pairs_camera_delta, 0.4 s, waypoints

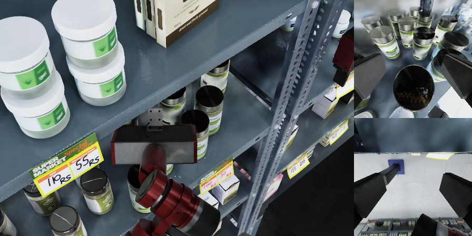R 412 -112 1033, 2 58 82, 78 -52 35, 78. L -41 14 904, -2 -33 95, 100 -2 1, 78. Camera 888, 0 -58 -81

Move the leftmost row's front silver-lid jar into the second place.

R: grip=-1 | L: position x=+1 y=+31 z=+23 rotation rx=-0.3 ry=+0.2 rz=+0.1
